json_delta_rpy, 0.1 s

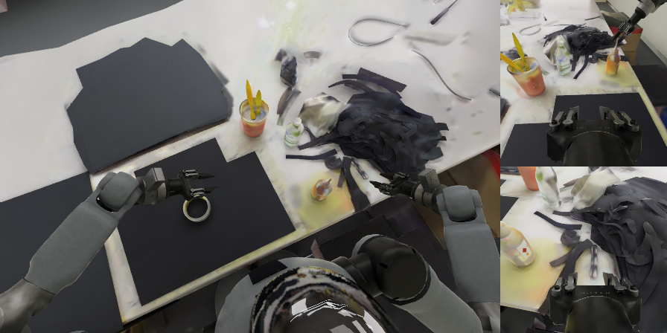R 200 -531 86, 61 9 -79, 15 -99 1, 49. L 399 22 200, -3 -79 -62, -100 4 0, 40. Camera 99 31 1056, 33 -15 -93, -42 -91 0

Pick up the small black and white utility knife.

{"right": {"position": {"x": 1.8, "y": -2.8, "z": -3.5}, "rotation": {"roll": -0.2, "pitch": -0.1, "yaw": -1.1}, "grip": 0.44}, "left": {"grip": 0.40}}
